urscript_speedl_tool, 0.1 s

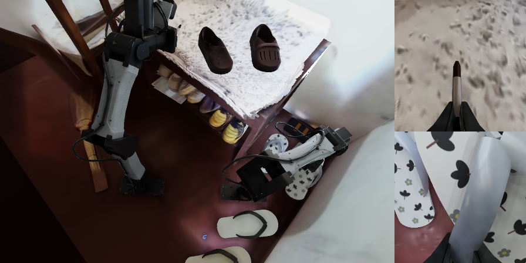R 425 710 236, 14 99 5, 67 -6 -74, 16. L -74 387 576, 39 41 83, 91 0 -42, 7. Camera 871, 2 88 47, 100 -2 0

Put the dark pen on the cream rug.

speedl(in_tool([-0.016, 0.036, 0.135, 0.01, -0.32, 0.16]), a=5) # right
rq_move(255) # right
speedl(in_tool([-0.002, 0.060, 0.098, 0.04, -0.07, -0.01]), a=5) # left
rq_move(248) # left
